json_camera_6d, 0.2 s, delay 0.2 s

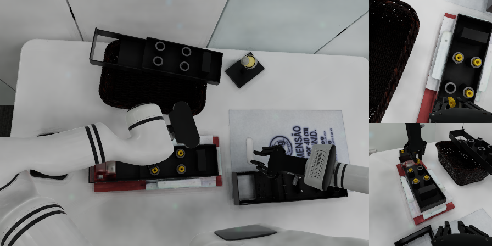R 200 96 783, -75 -11 65, 35 -90 26, 15. L -100 81 753, -13 22 97, 30 94 -17, 15. Camera 858, 14 -22 -97
{"right": {"position": [0.200, 0.096, 0.783], "rotation": [-0.561, -0.421, -0.713, 0.350, -0.901, 0.256], "gripper": 0.015}, "left": {"position": [-0.100, 0.081, 0.753], "rotation": [0.944, -0.268, 0.191, 0.301, 0.938, -0.171], "gripper": 0.015}}

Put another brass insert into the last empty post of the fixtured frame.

{"right": {"position": [0.200, 0.096, 0.782], "rotation": [-0.561, -0.421, -0.713, 0.350, -0.901, 0.256], "gripper": 0.016}, "left": {"position": [-0.086, 0.082, 0.760], "rotation": [0.944, -0.268, 0.192, 0.301, 0.938, -0.169], "gripper": 0.000}}
